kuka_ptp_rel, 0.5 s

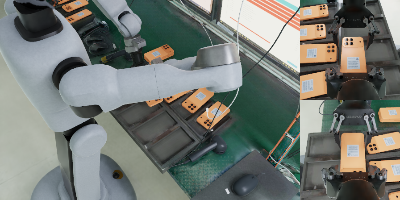R joints 35 61 -108 109 75 -18 -9, 361 -4 81, 2 48 -88, 100 -6 0, 90. L joints -37 -50 109 -109 -64 20 22, 364 51 86, -3 -44 -90, -100 6 1, 77. Camera -135 -705 1063, 37 53 -77, 82 -57 0

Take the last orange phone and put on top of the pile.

R: PTP_REL {A1 3.93, A2 -3.68, A3 -1.27, A4 2.81, A5 -1.02, A6 -0.30, A7 -2.49}
R: GRIP(96.1)
L: PTP_REL {A1 -0.91, A2 1.99, A3 1.20, A4 -0.04, A5 1.56, A6 -1.09, A7 1.44}
L: GRIP(35.8)
